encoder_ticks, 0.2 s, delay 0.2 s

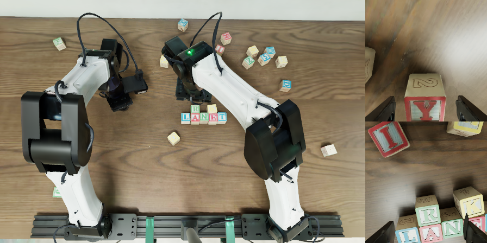R joints 34 129 111 -70 9 42, 385 -22 88, 11 -12 -99, -14 -99 10, 58. L joints -4 121 85 -54 1 60, 391 226 29, 0 0 -100, -90 -44 0, 54. Camera 62 34 787, 32 -2 -95, 0 -100 2
2433,3512,3311,1249,2147,2524,58,2004,3427,3016,1436,2054,2735,54

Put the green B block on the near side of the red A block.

2361,3556,3401,1291,2153,2604,59,2004,3427,3016,1436,2054,2735,54
